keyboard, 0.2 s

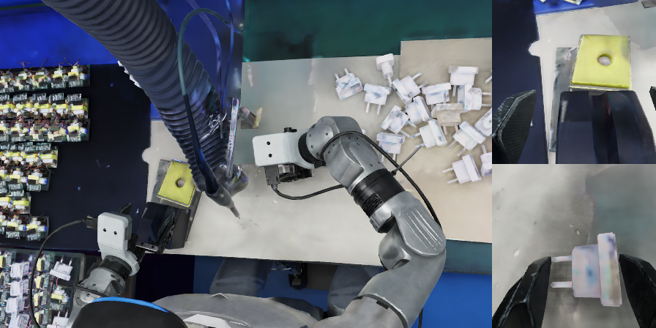R -202 830 113, -71 69 -11, -14 1 99, 50. L -420 781 25, 17 62 77, 97 2 -23, 82. Camera 860, -29 95 13, 96 29 0

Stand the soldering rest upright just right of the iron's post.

R> x6
